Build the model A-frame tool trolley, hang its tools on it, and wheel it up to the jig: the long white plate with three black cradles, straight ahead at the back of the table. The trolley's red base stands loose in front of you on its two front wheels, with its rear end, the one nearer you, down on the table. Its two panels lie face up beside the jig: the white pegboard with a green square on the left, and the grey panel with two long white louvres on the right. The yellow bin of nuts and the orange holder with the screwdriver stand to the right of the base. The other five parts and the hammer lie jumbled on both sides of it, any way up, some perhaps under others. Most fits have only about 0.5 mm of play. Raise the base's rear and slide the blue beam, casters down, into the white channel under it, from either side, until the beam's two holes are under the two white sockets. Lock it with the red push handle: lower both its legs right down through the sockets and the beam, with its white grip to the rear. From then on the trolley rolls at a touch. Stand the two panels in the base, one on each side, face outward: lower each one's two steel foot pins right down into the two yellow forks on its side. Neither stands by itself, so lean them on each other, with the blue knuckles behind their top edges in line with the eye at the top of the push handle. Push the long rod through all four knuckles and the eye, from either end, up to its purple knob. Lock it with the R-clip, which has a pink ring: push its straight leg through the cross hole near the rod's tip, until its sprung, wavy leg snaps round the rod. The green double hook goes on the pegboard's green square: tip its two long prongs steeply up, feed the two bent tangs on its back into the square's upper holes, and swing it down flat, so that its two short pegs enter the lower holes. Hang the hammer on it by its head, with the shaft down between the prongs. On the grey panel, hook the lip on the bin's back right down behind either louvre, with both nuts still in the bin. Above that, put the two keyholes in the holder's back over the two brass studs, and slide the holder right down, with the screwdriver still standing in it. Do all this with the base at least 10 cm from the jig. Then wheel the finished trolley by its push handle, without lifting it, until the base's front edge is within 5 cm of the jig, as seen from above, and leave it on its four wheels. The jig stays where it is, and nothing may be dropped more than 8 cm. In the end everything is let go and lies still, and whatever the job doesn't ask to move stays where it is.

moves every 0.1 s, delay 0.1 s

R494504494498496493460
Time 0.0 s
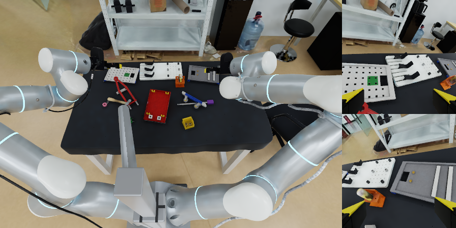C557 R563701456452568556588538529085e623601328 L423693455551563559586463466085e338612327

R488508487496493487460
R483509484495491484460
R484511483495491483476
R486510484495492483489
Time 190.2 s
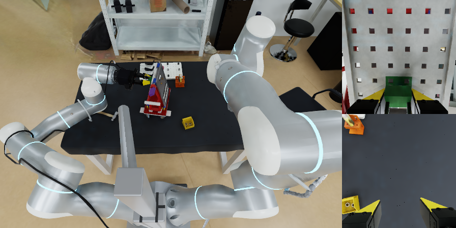C557 R573682408497599517598500518048e556573283 L476688426599499486515501599030e331702341

L500501500499500492490
L499500501499499497490
hold
hold
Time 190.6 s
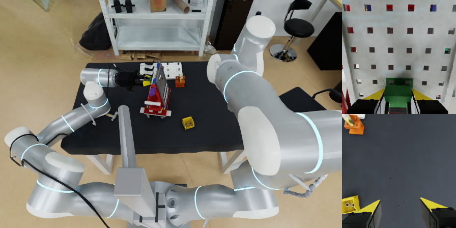C557 R573682408497599517598500518048e556573283 L476688426598491485515501599030e333709340

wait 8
L500500500500500500514
L500500500500500500507
hold
hold
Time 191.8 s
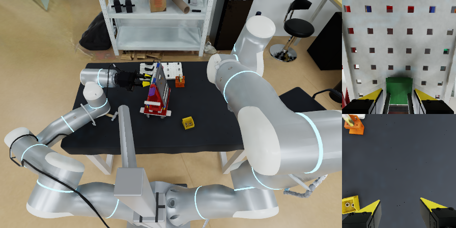C557 R573682408497599517598500518048e556573283 L476688426599491486514501599037e333709339

hold
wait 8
L486496502501500506500
L472493504502500512500
L470492506503499513500
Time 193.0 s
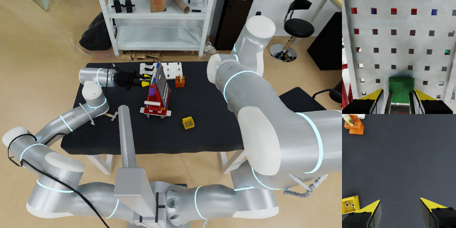C557 R573682408497599517598500518048e556573283 L473688426599495485515503599036e331705339

L467493506504499515500
L464496503504500517500
L471496505503499513500
L475504501504500513500
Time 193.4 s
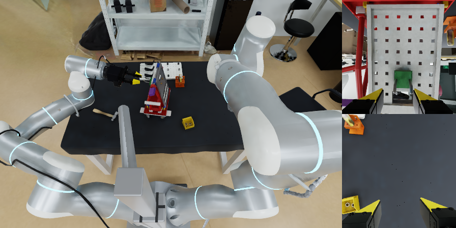C557 R573682408497599517598500518048e556573283 L462686427598514485515502599036e323687336

L476515491505502517500
L472519491505502520500
L471519490505502520500
L472520489506502520500
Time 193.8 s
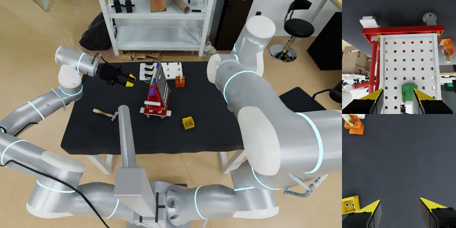C557 R573682408497599517598500518048e556573283 L453691423592537484518499598036e319672333

L472520489505502520500
L473520487505503520500
L473519487505503520500
L473519487505503520500
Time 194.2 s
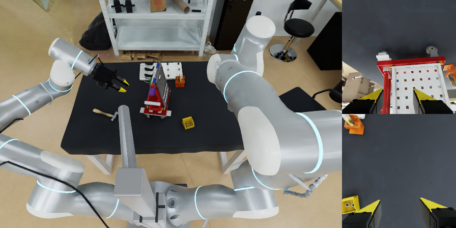C557 R573682408497599517598500518048e556573283 L442700419578561484523496597036e317655328

L473519487505503520500
L474518486505503520500
L474518486505503519500
L474518485505503519500
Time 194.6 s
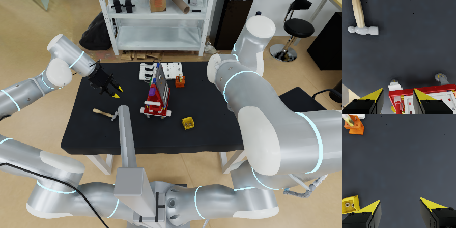C557 R573682408497599517598500518048e556573283 L432708414557581487528495596036e319640323

L474519485505503520500
L474518485505503520500
L475516485505503519500
L485510490502502511500
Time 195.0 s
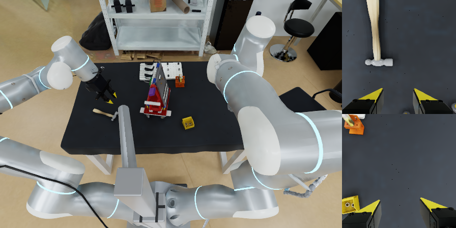C557 R573682408497599517598500518048e556573283 L421715410533594493533496594036e321629319

L487509490502502510500
L484512491503502512500
L485511490502503512500
L492505494501502506500
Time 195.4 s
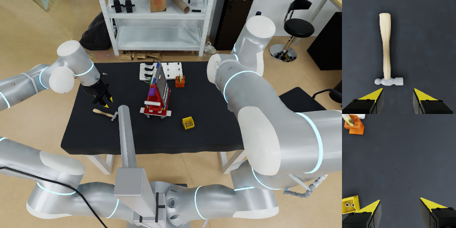C557 R573682408497599517598500518048e556573283 L415720406517598496536498593036e323624317

L494504495501501505500
L491506495502501506500
L492506494502501506500
L493505495501501505500
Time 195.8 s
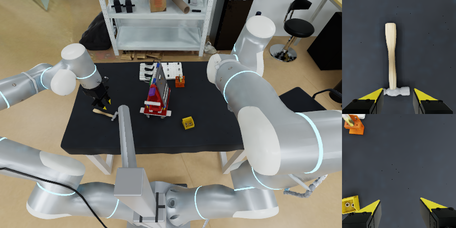C557 R573682408497599517598500518048e556573283 L412722405509600498538498593036e324622317

L495504496501501504500
L495503497501500503500
L495503496500501503500
L495504497500501504500
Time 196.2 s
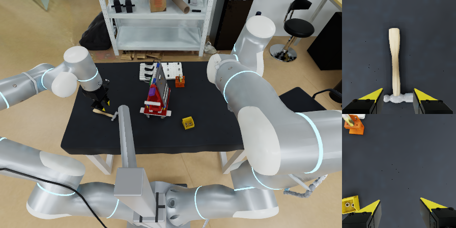C557 R573682408497599517598500518048e556573283 L410724403504600500538499592036e325621316

L496503497501500504500
L499502498
L499501498
hold
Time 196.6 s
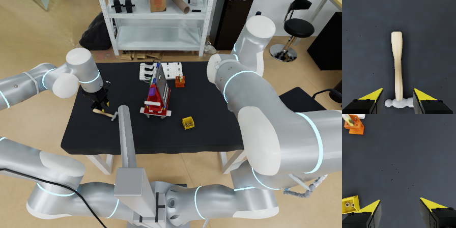C557 R573682408497599517598500518048e556573283 L409724403500600500539500592036e325620317

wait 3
L499516499499498499500
L498530500499496498500
L499527498498497498500
L499523497
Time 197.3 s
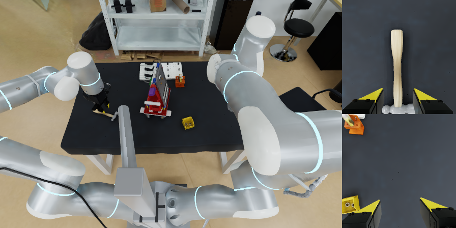C557 R573682408497599517598500518048e556573283 L408731403501600500536499593036e324624318

L500521501500498499500
L500521500
L500520499
L501514500
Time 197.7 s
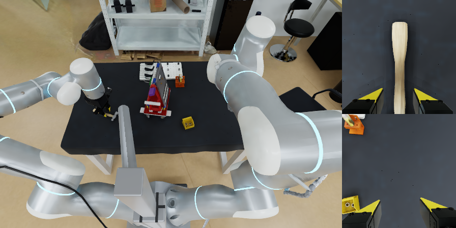C557 R573682408497599517598500518048e556573283 L408738403501600500535499594036e322629320

L501511500
L500506501
L499502501
L499501501500500500464
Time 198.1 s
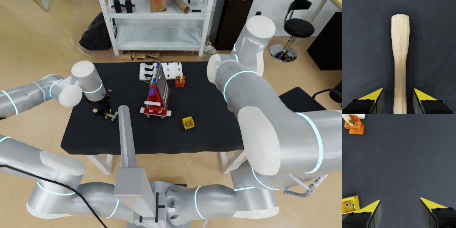C557 R573682408497599517598500518048e556573283 L408742402502600500535500594036e321632321

L499500501500500500464
L499500501500500500479
L499500501500500500485
L499500501500500500485
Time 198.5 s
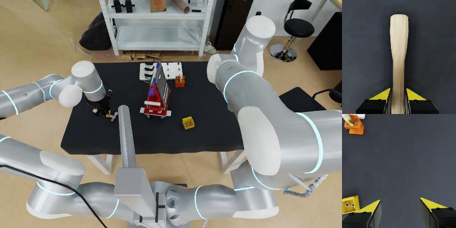C557 R573682408497599517598500518048e556573283 L408742402502600500535500594017e321631321

L500500501500500500485
L500485501
L500470500
L499460503
L500458503
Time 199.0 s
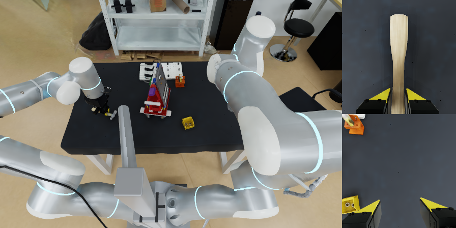C557 R573682408497599517598500518048e556573283 L408735402503600498534501594017e322628319

L500474502
L500489501
L500498498
hold
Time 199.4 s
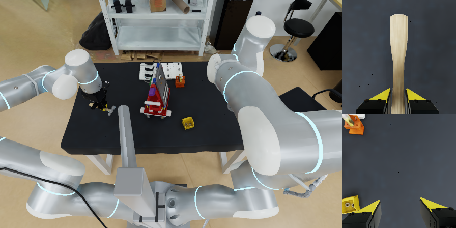C557 R573682408497599517598500518048e556573283 L408727403502600500534500594017e324622316

hold
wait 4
L510493506498499492490
L520487511496498485490
L520486516496496482490
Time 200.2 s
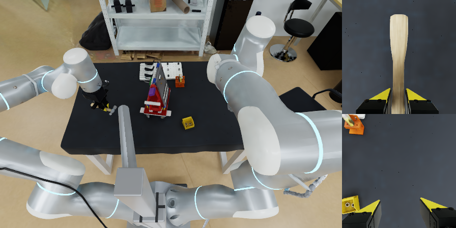C557 R573682408497599517598500518048e556573283 L412725403509600497535500594017e324623316

L520486516496497482490
L520486516495497482490
L522486516495497481490
L522486517496496481490
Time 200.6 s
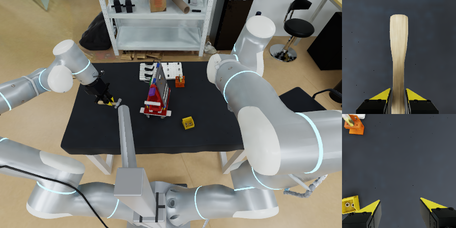C557 R573682408497599517598500518048e556573283 L421718408534593491531498595017e321630319

L521486516495496482490
L522486515495497482490
L523485516496498481490
L523485515496498481490
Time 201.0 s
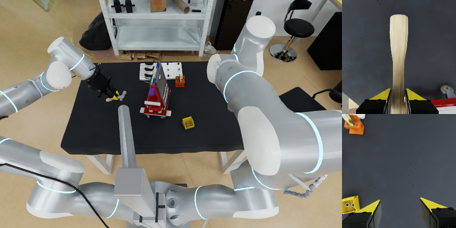C557 R573682408497599517598500518048e556573283 L430711413558581487526497596017e318641322

L523485515495497481490
L523485515495497481490
L523485515495497481490
L524485515495498481490
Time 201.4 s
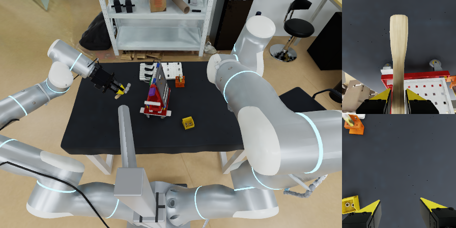C557 R573682408497599517598500518048e556573283 L439704419577562484522497598017e317655327

L524485514495498481490
L524484515495497480490
L525484514495498480490
L523487512496498483490
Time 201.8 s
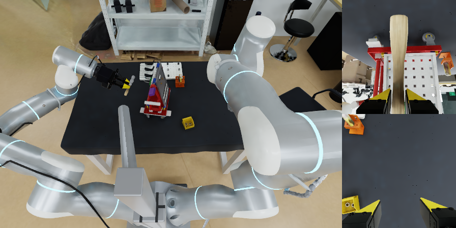C557 R573682408497599517598500518048e556573283 L449697424591538484518499598017e318671331

L521489510497498486490
L517491507497499488490
L515496503498500493490
L513500502499500497490
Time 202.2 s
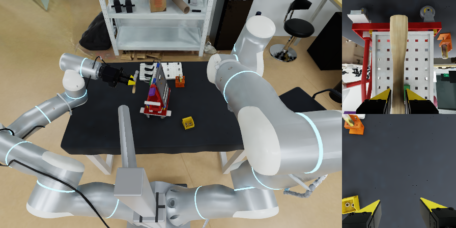C557 R573682408497599517598500518048e556573283 L456693428597521484516501599017e321683335

L512500500
L511501500
L509502499499500499490
L508502499
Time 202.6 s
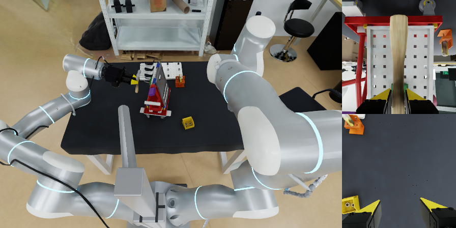C557 R573682408497599517598500518048e556573283 L459693428597519485515500599017e323686336

L508502498
L508501498500501499490
L508501498
L506502499
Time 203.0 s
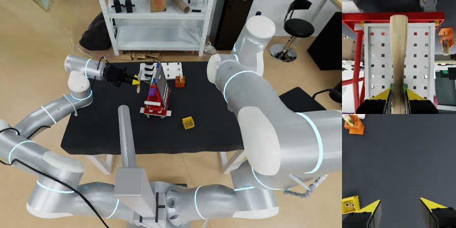C557 R573682408497599517598500518048e556573283 L461693428597518485515501599017e323687337

L503502499
L502501500
hold
hold
L501502500
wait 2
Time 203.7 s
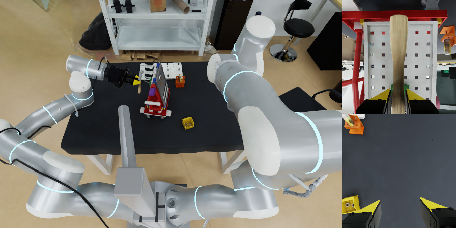C557 R573682408497599517598500518048e556573283 L462693428597518484516501599017e324687338

hold
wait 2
L507499498500500502490
L514498497501500504490
L518498495501501503490
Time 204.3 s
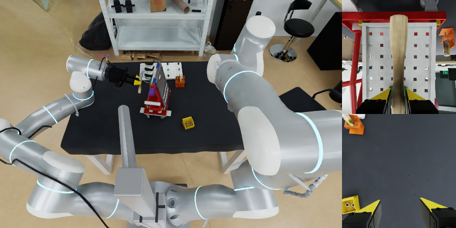C557 R573682408497599517598500518048e556573283 L464694428597519485515501599017e324687338

L518499494
L511502496
L510503496
L510502497
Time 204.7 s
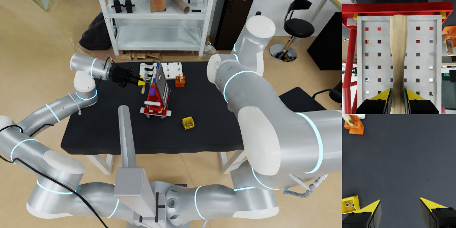C557 R573682408497599517598500518048e556573283 L469694427597521485516500599017e326686341

L511501496
L508500496
L505502497
L504504498
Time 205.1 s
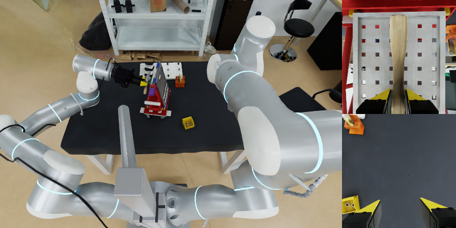C557 R573682408497599517598500518048e556573283 L472694427596521485516500599017e327687342

L503504498
L502505498
L501505499
L501504499
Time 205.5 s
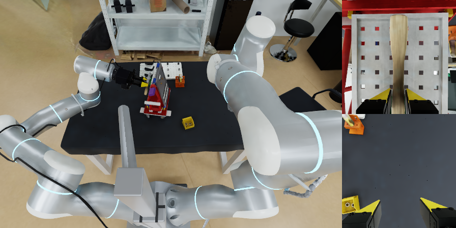C557 R573682408497599517598500518048e556573283 L473696426596521484516500599017e328687343

L500503500
hold
hold
hold
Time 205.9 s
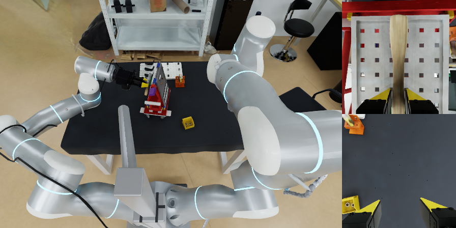C557 R573682408497599517598500518048e556573283 L473697426596521484516500599017e328688343

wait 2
L499502499
L499503499
L499503500
L499503500
L499502500
hold
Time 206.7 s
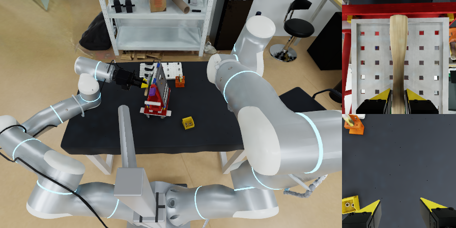C557 R573682408497599517598500518048e556573283 L472697426596521484516500599017e328688342

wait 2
L499501500500500501514
L499501500500500501513
L500500500500500500510
hold
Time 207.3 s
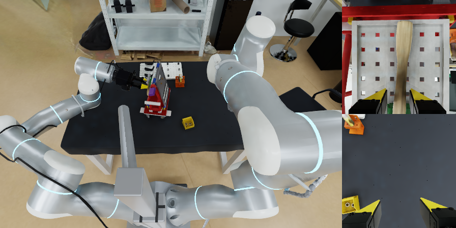C557 R573682408497599517598500518048e556573283 L472698426596522484516500599028e328688342

hold
hold
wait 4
R490510495499499500524 L488497502
R480519490498498499524 L476495503
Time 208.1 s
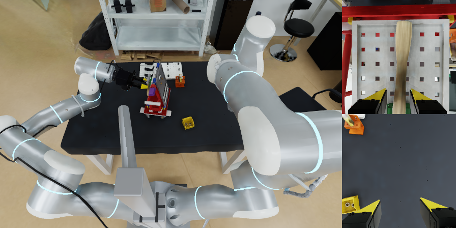C557 R573683408497598517598500518054e556574283 L472698426596521484517501599028e327688342

R476524486497497499513 L470494507
R475525486497497499500 L468494507
R474525486497497499500 L468493506501499502500
R476524486496497498500 L470493506
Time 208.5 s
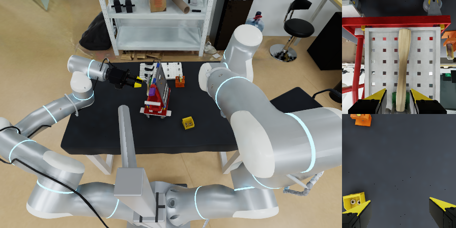C557 R564691404497599514598500521072e553574283 L462696427596521483517501599028e324685338

R476524486496497498500 L484492495502498506500
R475525486497497499500 L499492482502498511500
R476524486497497499500 L507491473503501512500
R476524485497497499500 L512489471503502512500
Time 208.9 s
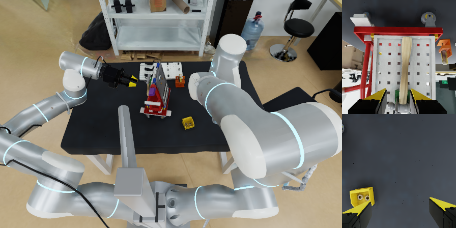C557 R554700399497599510597500524072e550575285 L457694425594531486514501599028e320676334

R474524486497497499500 L514490472503500513500
R476524486497497498500 L515491471503501513500
R476524486497496498500 L515491469503502513500
R475525485497496499500 L515491470503501513500
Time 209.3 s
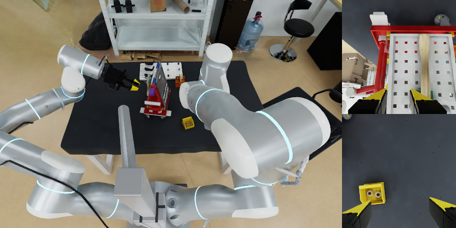C557 R544708395498600507596500528072e546577287 L461691415588547487513501599028e319661332

R476524486497497499500 L514492471503501512500
R476524486497497498500 L515493471503501513500
R477523487497497498500 L514494473502500513500
R478520489497497499500 L513493475503501511500
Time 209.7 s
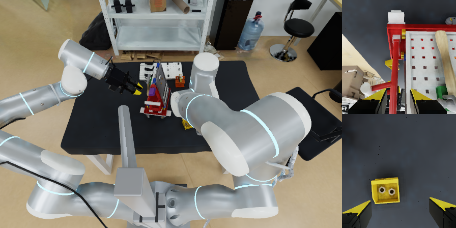C557 R535717389499600503595500531072e541579290 L466688405579561489512501599028e321647331

R484514493 L509495482502501508500
R492506498 L507497484502501507500
R497502500 L506498485501501507500
L507498485501501506500
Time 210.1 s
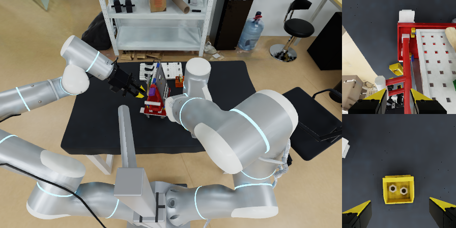C557 R530722387500600500594500533072e538580292 L470686398571569491512501599028e323637330

L506497489502501505500
L504498490501501504500
L503499492501500503500
Re495502498 L503500493501500503500
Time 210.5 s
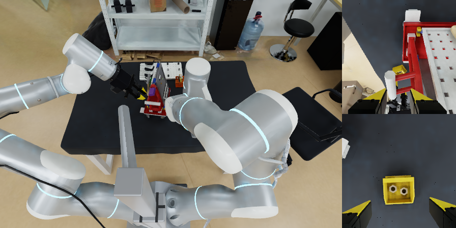C557 R530722387500600500594500533072e538581292 L471685395567574492513500599028e325631329

Re495502498 L503500492500500503500
L503499493500501503500
L503500493501501503500
L502500496
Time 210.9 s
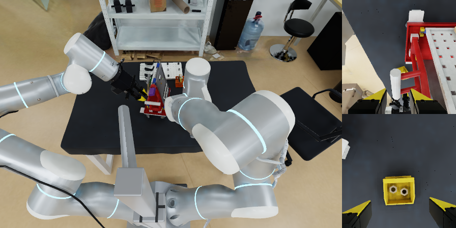C557 R530722387500600501594500533072e537581292 L472685392564576492513500599028e327629329

L501500497
hold
hold
hold
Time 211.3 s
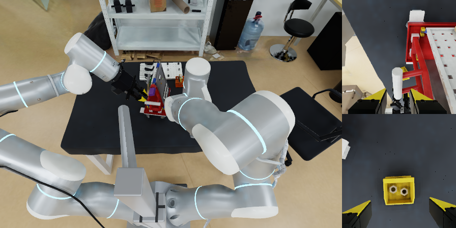C557 R530722387500600501594500533072e537581292 L473684392564577492513500599028e327628329

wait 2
R500515499
R501530499
R503527496
R503523494
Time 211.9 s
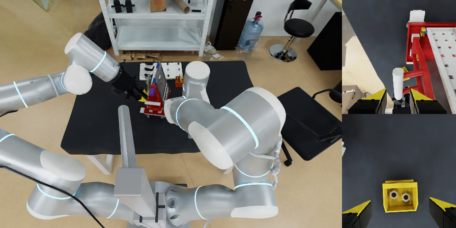C557 R529728388499600501594500533072e535583295 L473684391563577492513500599028e327628329

R501522498
R501523497
R502521497
R500515498
